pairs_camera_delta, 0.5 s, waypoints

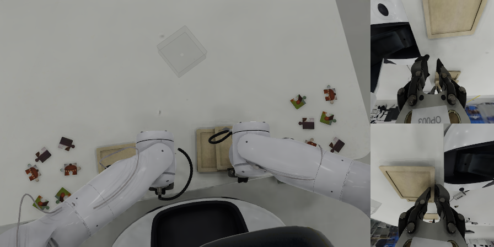R 132 105 1372, 0 22 98, 4 98 -22, 8. L -59 128 1350, 0 24 97, -7 -97 24, 16. Camera 1392, 0 -24 -97

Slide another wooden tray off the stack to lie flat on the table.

R: position x=+65 y=-8 z=+7 rotation rx=+0.1 ry=-1.1 rz=-4.1 grip=-4 | L: position x=+80 y=-10 z=+2 rotation rx=-0.1 ry=+1.0 rz=+3.1 grip=+1
